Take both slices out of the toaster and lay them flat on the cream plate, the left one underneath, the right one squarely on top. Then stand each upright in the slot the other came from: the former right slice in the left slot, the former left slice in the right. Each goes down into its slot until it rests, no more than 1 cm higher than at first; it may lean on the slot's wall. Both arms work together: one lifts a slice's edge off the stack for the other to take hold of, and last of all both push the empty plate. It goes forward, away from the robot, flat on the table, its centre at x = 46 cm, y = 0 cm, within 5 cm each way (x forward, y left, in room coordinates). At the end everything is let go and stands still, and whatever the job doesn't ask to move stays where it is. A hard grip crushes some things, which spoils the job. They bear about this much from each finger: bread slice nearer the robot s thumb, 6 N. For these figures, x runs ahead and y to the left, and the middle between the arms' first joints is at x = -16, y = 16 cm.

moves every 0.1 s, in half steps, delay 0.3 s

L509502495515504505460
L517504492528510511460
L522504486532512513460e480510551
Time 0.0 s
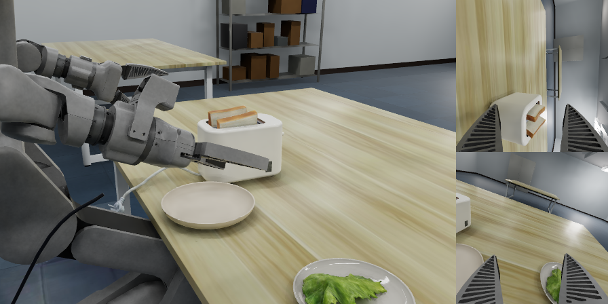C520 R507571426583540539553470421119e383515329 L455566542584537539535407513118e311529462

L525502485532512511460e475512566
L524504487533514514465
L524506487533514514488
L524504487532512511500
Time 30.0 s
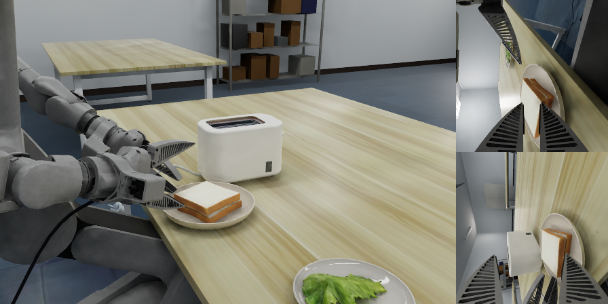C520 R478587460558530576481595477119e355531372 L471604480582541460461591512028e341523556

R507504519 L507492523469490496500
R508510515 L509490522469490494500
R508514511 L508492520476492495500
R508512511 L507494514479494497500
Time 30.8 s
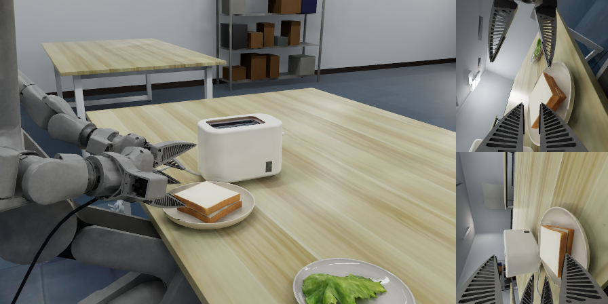C520 R479590466558531575480595476119e356533376 L472601487588521458466590473028e339527553

R506508507 L505496509487496498500
R506508505 L505494509487496498500e494516488
R505506504 L502496505492496498500
R501504503
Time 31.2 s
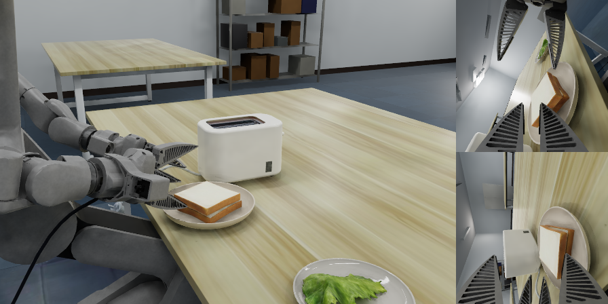C520 R479592467558531575480595476119e357535376 L473601488590516459468588465028e339529552

R500502500
hold
hold
hold
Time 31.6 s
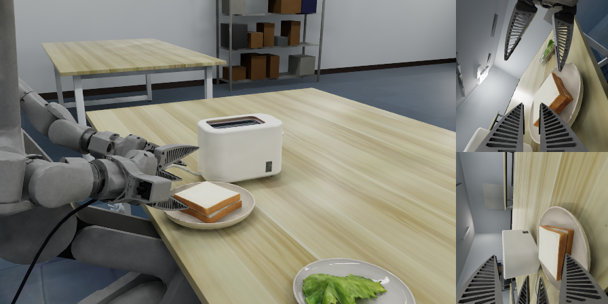C520 R480592467558531575480595476119e357535377 L473600489590514460469587461028e338531550

hold
hold
hold
R502510514499506502500
R507520528499512502500
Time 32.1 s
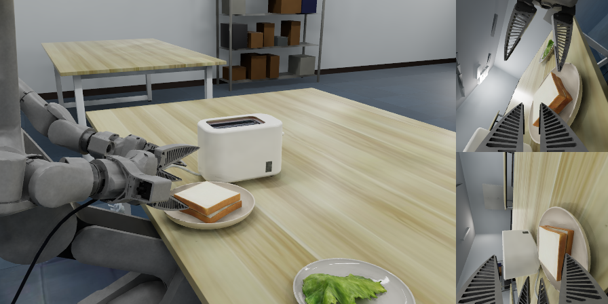C520 R480592467558531575480595476119e357535377 L473600489590514460469587461028e338531550

R512520521500508500500
R518512513
R521504517
R525500523e518524500
R526498525e521526499
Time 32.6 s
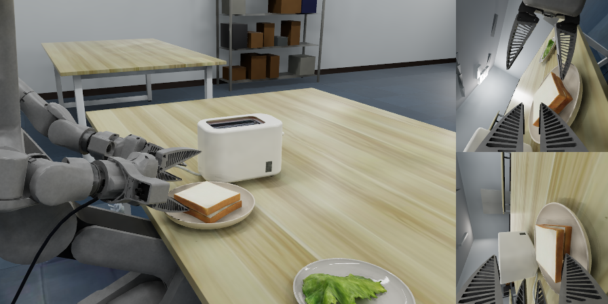C520 R481596472562532572478595477119e357536382 L473600489590514460469587461028e338531550

R526496525
R520496523
R517496519
R514494513
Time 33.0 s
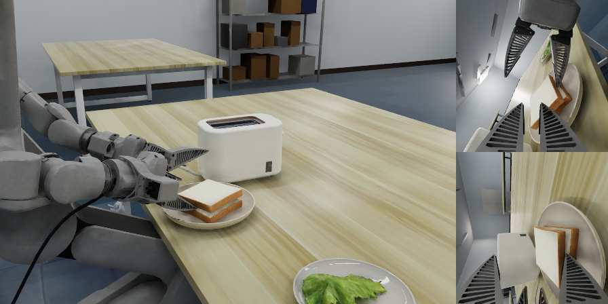C520 R485597476562532572478595476119e360540383 L473600489590514460469587461028e338531550

R512488508
R510480507e506506492
R511472510e505504489
R513464510
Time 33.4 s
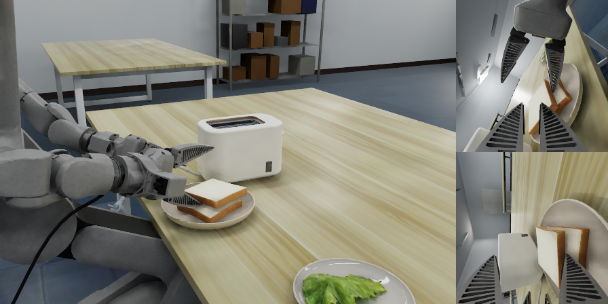C520 R488596479562532572478595477119e362543385 L473600489590514460469587461028e338531550

R512458512
R511456514
R513456515
R508470511
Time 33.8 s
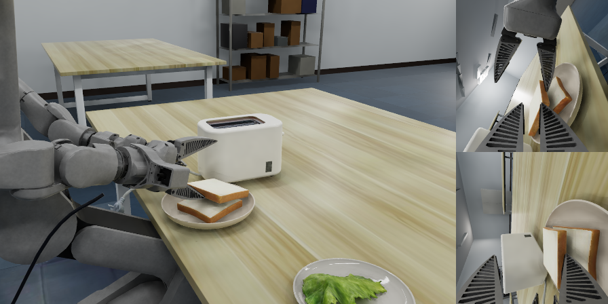C520 R489591480562532572478595476119e362543384 L473600489590514460469587461028e338531550

R503484508
R499492506
R499492506
R498494504
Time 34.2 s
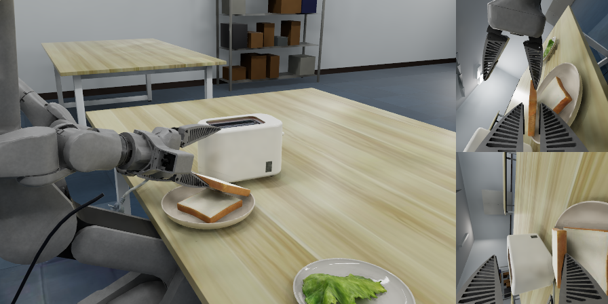C520 R491586482562532571478595477119e362544385 L473600489590514460469587461028e338531550

R498494504
R501494503
R501496503
hold
hold
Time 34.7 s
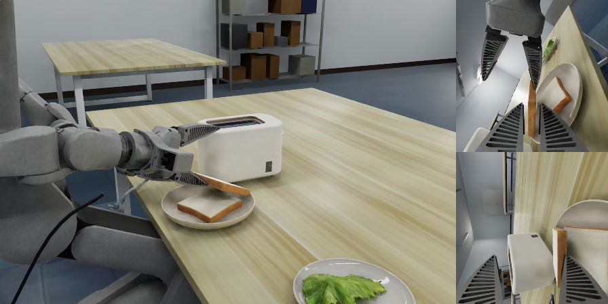C520 R491585482562532572478595477119e363544385 L473600489590514460469587461028e338531550

hold
L520504494498500504500
L537508491497500507500
L534504494496500505500
L528500493
L525504490
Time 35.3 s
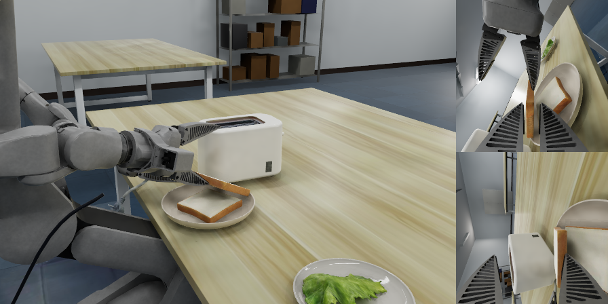C520 R491585482562531572479595477119e363544385 L475601488590516459467586461028e339532550

L525504490
L518504495
L513504495
L512506494
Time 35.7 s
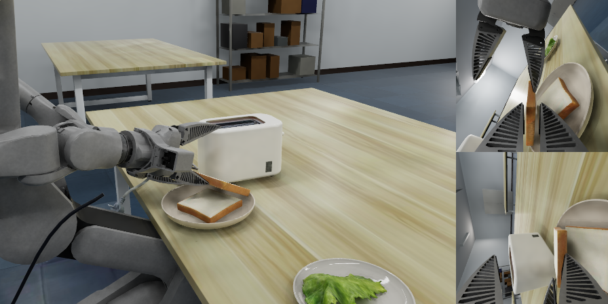C520 R491585482562531572479595477119e363544386 L481601486590516459467585459028e341536549

L512506494
L511506496
L511504496
L511504496
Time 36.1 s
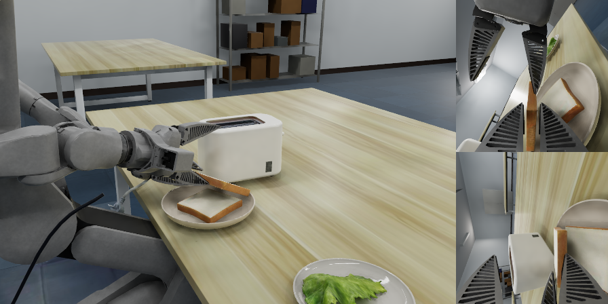C520 R491585482562531572479595477119e363544386 L483602485590515459467585459028e342538548

L509506495
L506506496
L504504497
L501504498
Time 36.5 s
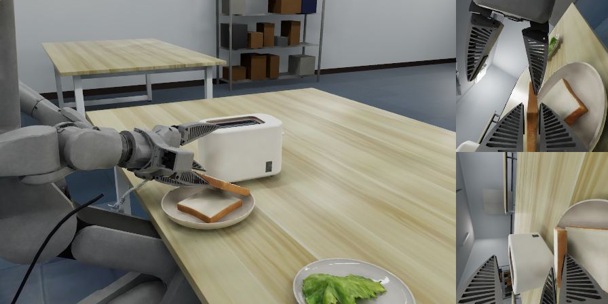C520 R491585482562531572479595477119e363544386 L485602484590515459467585459028e343540547

L501504498
L501504498
L499504497
hold
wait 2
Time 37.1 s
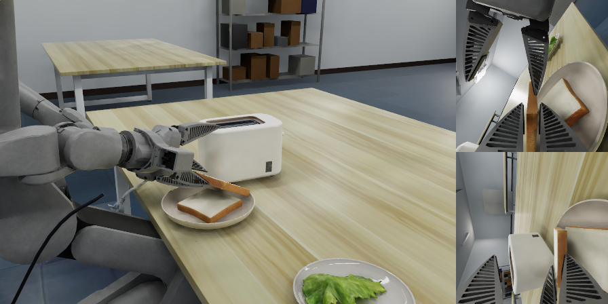C520 R491585482562531572479595477119e363544386 L486602484590516459467585459028e344540547

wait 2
L500500500500500500485
L500500500500500500485
L500500500500500500492
hold
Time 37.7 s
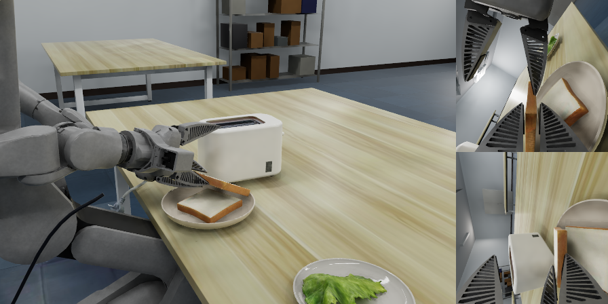C520 R491585482562531572479595477119e363544386 L486602484590516459467585459025e344540547

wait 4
L498488499
R498500499 L496476500
R481506475499500502500 L497450501
R462510453496500503500 L499436502
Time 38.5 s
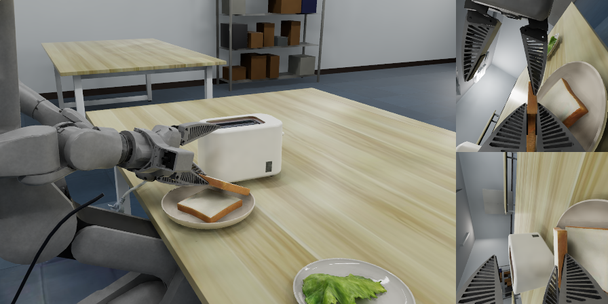C520 R491585482562531572479595477119e362543385 L486602484590516459466585459015e343539547

R463514456 L498450499
R473520472492498507500 L513456500
R485526480488498512500 L531448504497498501500
R489528481485496513500 L540436508
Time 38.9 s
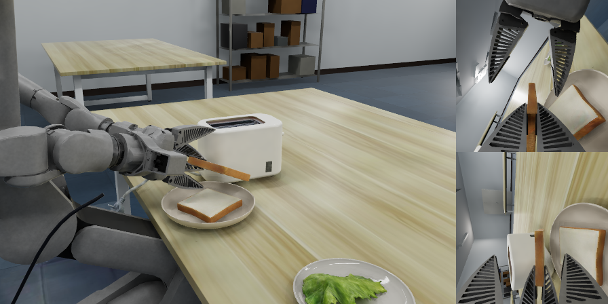C520 R486586477562533572478594476119e360540382 L486591484590516459467585459015e342535550

R492528480484496515500e512512488 L542434509496496498500
R492524483482496514500 L545434508
R496522485483496512500 L545434508496496500500
R500510491493498506500 L542432518491494500500
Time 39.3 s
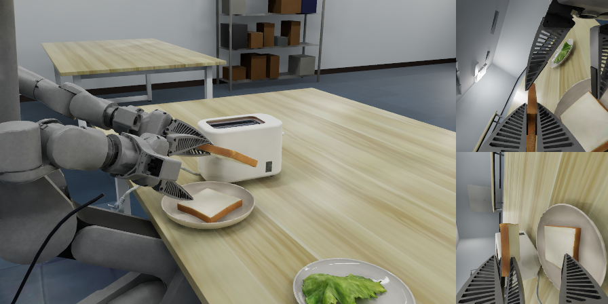C520 R483593473556546569469589466119e359539380 L492581485590516460466584458015e342534551

R504500495 L539432525487492498500
L526454519492494498500
L517462530487490500500
L514460546477484502500
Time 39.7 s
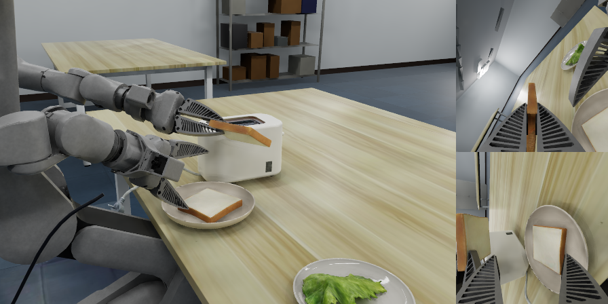C520 R482595471552553567466585459119e361542380 L499570487591515462467582453015e344535551

L508466553470482503500
L504470557468480502500
L499474557470480503500
L498478555470478503500
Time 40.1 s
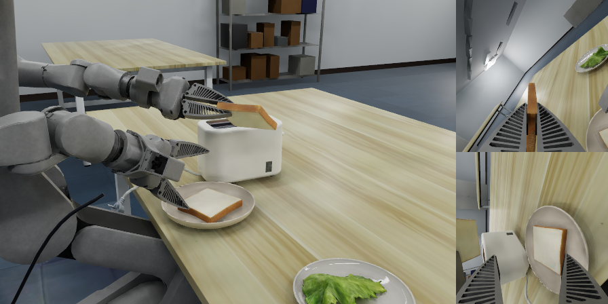C520 R483595471552553567466585459119e361542380 L503562494594511468471575441015e343536550

L498482550470478503500
L498484550471476502500
L497486549472474502500
L496488547472474502500
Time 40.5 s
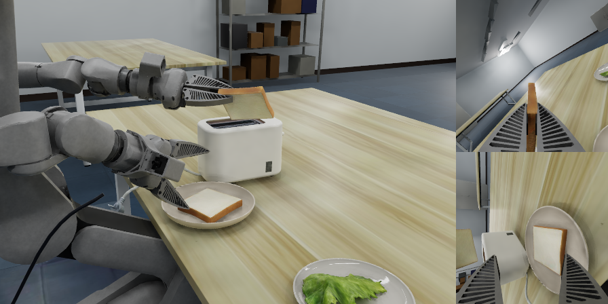C520 R483595471552553567466585459119e361542380 L503556505598508480479559422015e338538545

L493492543472474502500
L494496541472472502500
L494498537472472502500
L493496539474472503500
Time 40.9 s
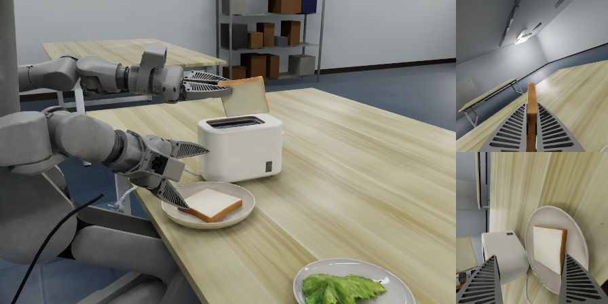C520 R483595471552553567466585459119e361542380 L503554514600507495493543410015e334543538

L493494539475474501500
L493494539473474501500
L495496539472472502500
L495496539472472502500
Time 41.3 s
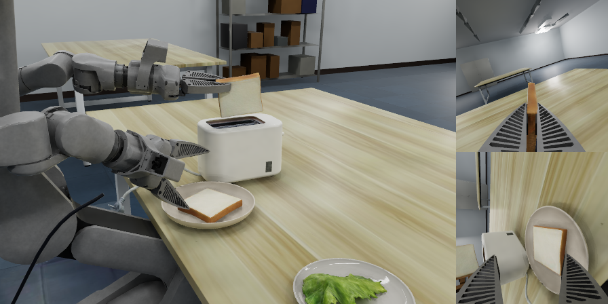C520 R483595471552553567466585459119e361542380 L501554523598511515512524404015e334551526

L492500536481480502500
L492506531488490503500
L492508527491494505500
L493506519492494503500
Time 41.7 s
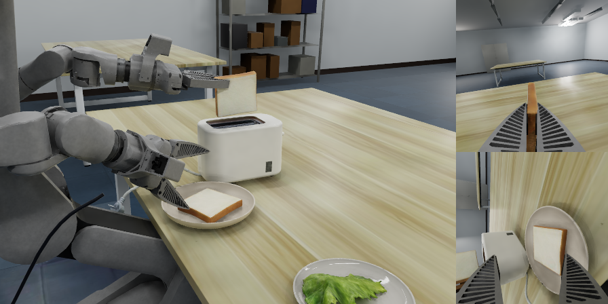C520 R483595471552553567466585459119e361542380 L500554530594517529528508404015e338558517

L495504515495494502500
L495504515495496502500
L495502515
L497502512497496501500
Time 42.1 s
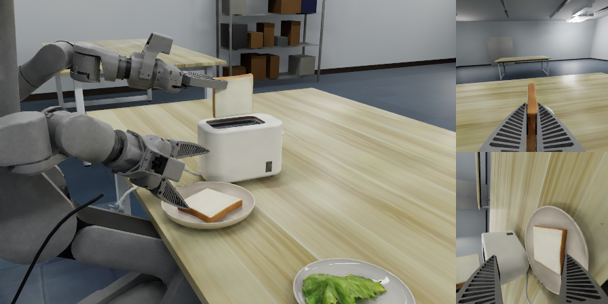C520 R483595471552553567466585459119e361542380 L498556533592521532532504405015e339560514

L498504510495496502500
L498504510
L498500510
L498500504
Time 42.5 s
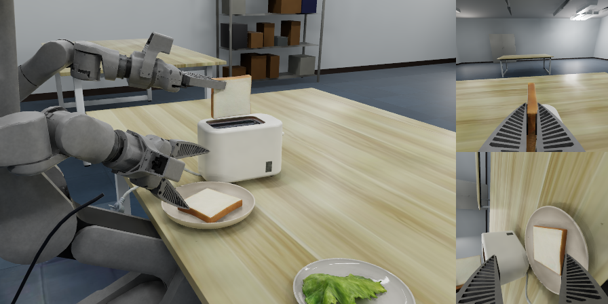C520 R483595471552553567466585459119e361542380 L498557535592523533533502406015e339560513

hold
hold
hold
L499518502500498496500
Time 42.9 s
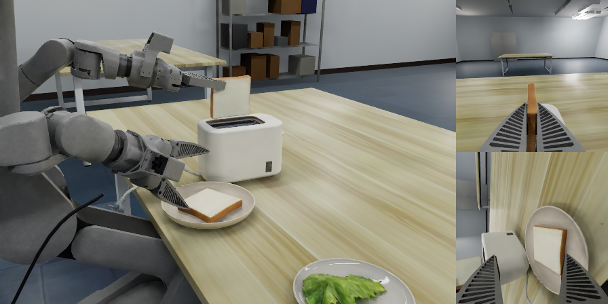C520 R483595471552553567466585459119e361542380 L497557537591523533534501406015e338560512

L499536502502498492500
L496558498503498495500
L496560498502498496500
L496560498
L498552499
L498542499
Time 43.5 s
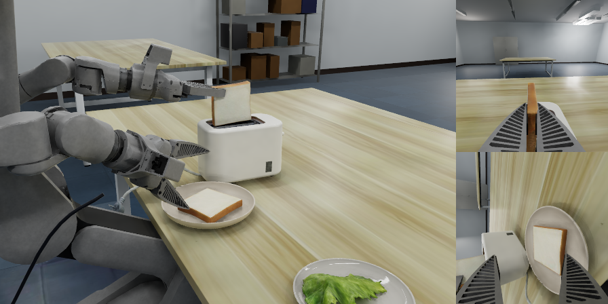C520 R483595471552553567466585459119e361542380 L497565537592518535536500407015e334558511

L498524499
L499520497
L501522498
L501522498
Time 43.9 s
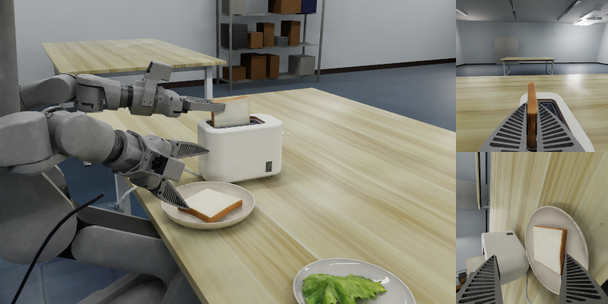C520 R483595471552553567466585459119e361542380 L497572537592518535536500407015e333557510

L501518498
L501514498
L500512500
L500510500
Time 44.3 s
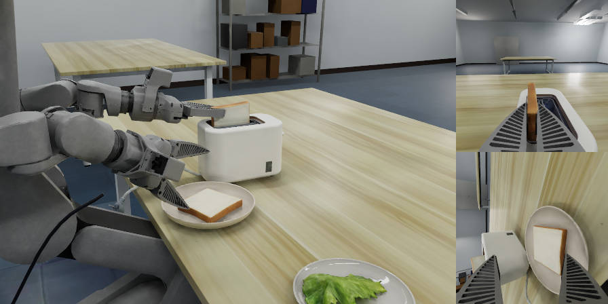C520 R483595471552553567466585459119e361542380 L497577537592518536536500407015e333557510

L499510497
L499512497
L499510497
L501506498
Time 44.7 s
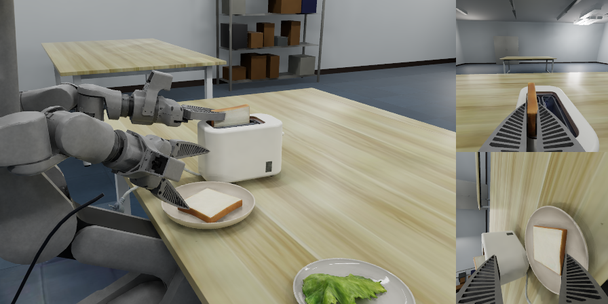C520 R483595471552553567466585459119e361542380 L497578537592518535536500407015e333557510

L501504498
L499504497
L499504497
hold
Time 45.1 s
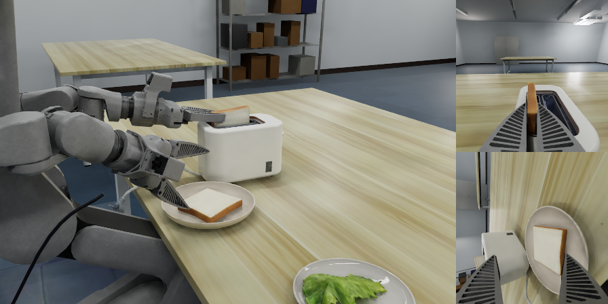C520 R483595471552553567466585459119e362542380 L497579537592518535536500407015e333557510

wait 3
R506524510504498497500 L500502500500500500516
R515548520504498495500 L500502500500500500516
R517540519 L477492493498504504510
R517518519 L452484484497506507500
R519504520 L446480474498510508500
R521498521 L450480470501514507500
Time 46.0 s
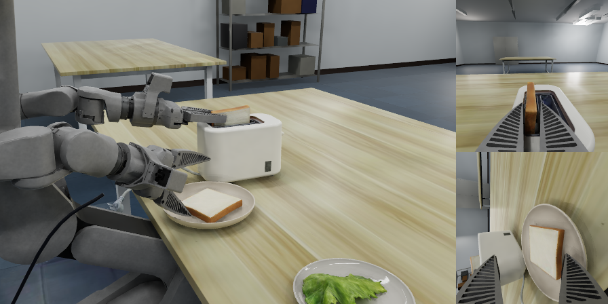C520 R484602473552551568467586460119e364544380 L496579536592519534535500406028e330555510

R521498521 L466486469510520502500
R521498521 L481490465517526497500
R520498518 L489492468521528492500
R518496518 L489492468523530493500
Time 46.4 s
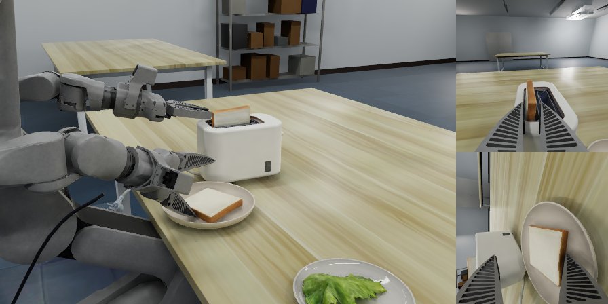C520 R486603477552551568468586461119e366547382 L487576532593522528528503404028e322549512

R516494514 L491492467523530493500
R513490510 L492490465523530493500
R511480510 L490490469523530493500
R511472510 L490490469524530491500
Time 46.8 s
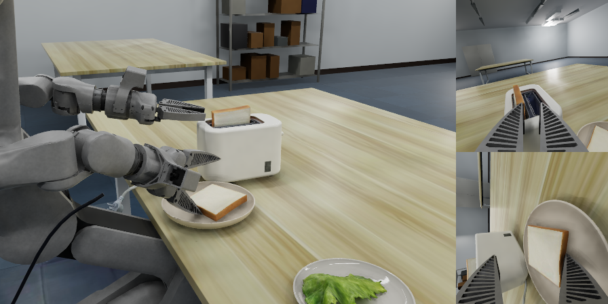C520 R489603480552551568468586461119e369550385 L484574525598515509506518402028e317539521

R510460511 L491492467522528491500
R509456513 L491492467521528492500
R511452514 L493494468524528491500
R512450517 L492500465527526490500
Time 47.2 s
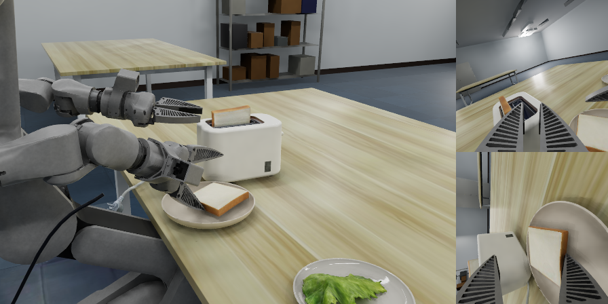C520 R491600481552552568467586460119e370551387 L482573518599510490487534407028e317534529

R514446522 L492510465528522491500
R517446526e523518513 L491516463528522491500
R513464519e517514501 L490526460529518490500
R510482507 L490534460530516488500
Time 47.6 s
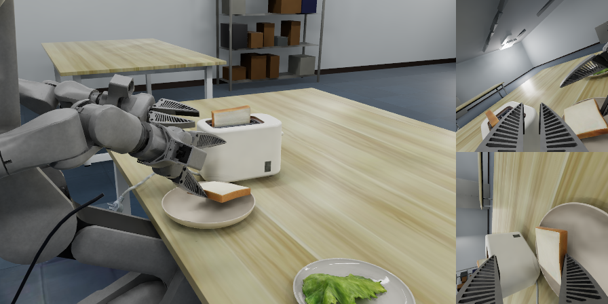C520 R492593483553552567467586460119e371552389 L480574512597509476475549417028e320532535

R503492504 L492540461530512488500
R503492504 L494544462530508488500
R503492504 L498524477517504492500
R502494501 L497524479517504492500
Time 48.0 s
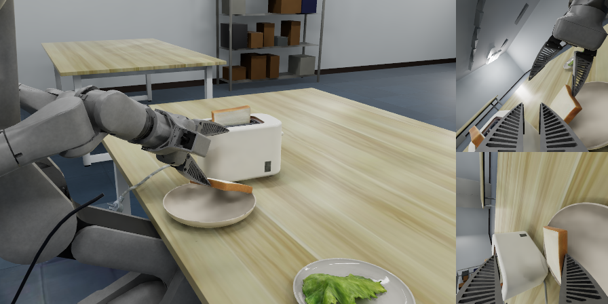C520 R494588485553551568468586460119e374554390 L477584502593510465468570436028e324534537

L495534473522504491500
L495532473520504492500
L500512487510502494500
L501508489507502494500
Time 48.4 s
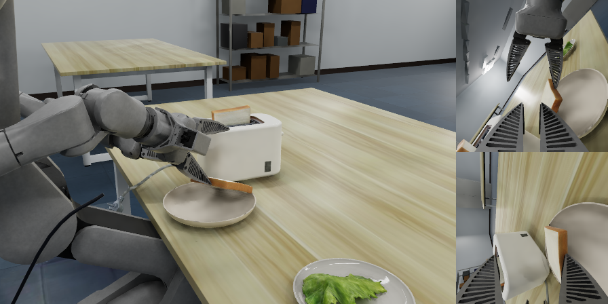C520 R494587486553551568468586461119e374554390 L475591497592511463470580448028e325537535

L501512485509502495500
L501512485509502495500
L502510492509502495500
L503508495506500496500
